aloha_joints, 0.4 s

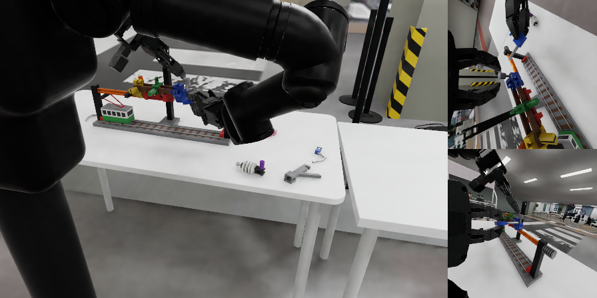R joints -22 -77 67 -115 -136 -8 22, 467 -183 193, 74 65 -19, 0 -28 -96, 12. L joints -90 15 -100 -80 -64 -33 -29, 576 -109 238, 49 -43 -76, 66 75 -1, 34. Camera -420 -484 559, 84 19 -50, 22 -98 1
[-1.570, 0.267, -1.744, -1.400, -1.125, -0.580, -0.507, 0.40, -0.387, -1.347, 1.177, -1.998, -2.365, -0.134, 0.389, 0.14]

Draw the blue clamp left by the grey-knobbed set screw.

[-1.569, 0.266, -1.745, -1.399, -1.125, -0.579, -0.506, 0.40, -0.257, -1.033, 1.051, -1.835, -2.364, -0.094, 0.460, 0.00]
